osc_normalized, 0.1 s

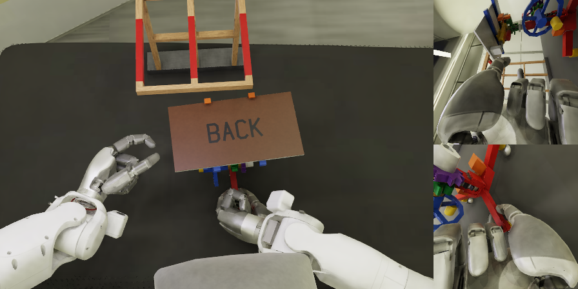R 388 -1 40, 85 13 -51, 16 -99 1, 12, tips -45 -81 193, -43 -98 193, -28 -73 100, -8 -77 94, 10 -85 84. L 434 168 180, 34 -94 -3, 78 30 -55, 29, tips -50 73 194, -48 111 192, -28 77 99, -7 79 94, 11 85 83. Camera 170 35 1015, 32 1 -95, 2 -100 0

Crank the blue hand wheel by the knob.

[0.031, 0.018, 0.000, 0.000, 0.000, 0.000, 1.00, 0.000, 0.000, 0.000, 0.000, 0.000, 0.000, 0.000, 0.000, 0.000, 0.000, 0.000, 0.000, 0.000, 0.000, 0.000, 0.021, 0.014, -0.021, -0.033, 0.052, 0.026, 0.33, 0.000, 0.000, 0.000, 0.000, 0.000, 0.000, 0.000, 0.000, 0.000, 0.000, 0.000, 0.000, 0.000, 0.000, 0.000]
